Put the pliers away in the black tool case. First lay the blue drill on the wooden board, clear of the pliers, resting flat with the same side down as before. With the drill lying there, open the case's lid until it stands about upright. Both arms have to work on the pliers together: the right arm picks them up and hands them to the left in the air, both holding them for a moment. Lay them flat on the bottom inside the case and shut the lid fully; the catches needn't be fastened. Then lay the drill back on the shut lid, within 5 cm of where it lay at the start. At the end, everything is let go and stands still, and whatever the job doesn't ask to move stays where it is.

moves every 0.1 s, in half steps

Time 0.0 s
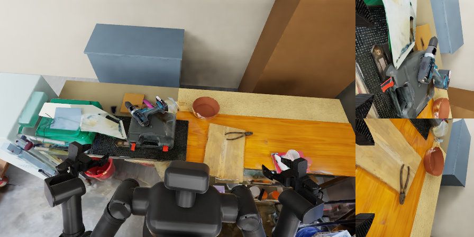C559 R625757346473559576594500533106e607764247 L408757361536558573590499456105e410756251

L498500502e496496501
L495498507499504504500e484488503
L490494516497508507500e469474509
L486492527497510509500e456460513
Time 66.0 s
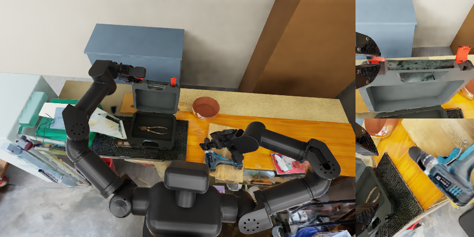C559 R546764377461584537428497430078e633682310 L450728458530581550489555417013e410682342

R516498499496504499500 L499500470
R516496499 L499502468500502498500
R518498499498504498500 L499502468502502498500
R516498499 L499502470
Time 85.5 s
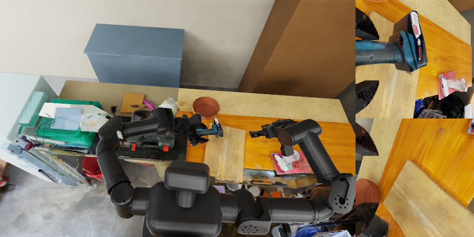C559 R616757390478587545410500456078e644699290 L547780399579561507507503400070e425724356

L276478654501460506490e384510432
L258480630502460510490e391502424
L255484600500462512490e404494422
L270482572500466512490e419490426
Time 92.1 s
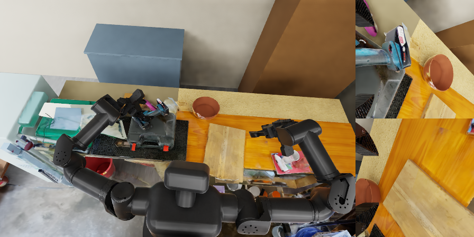C559 R616757390478587545410500456078e644699290 L468764427561570537546507411105e393719330

hold
hold
hold
hold
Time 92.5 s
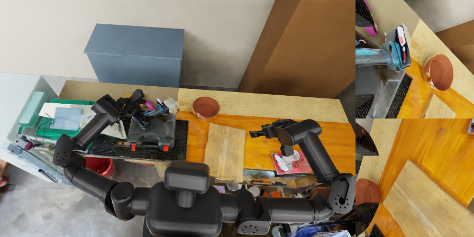C559 R616757390478587545410500456078e644699290 L468764427561570537545507411105e393719330

done
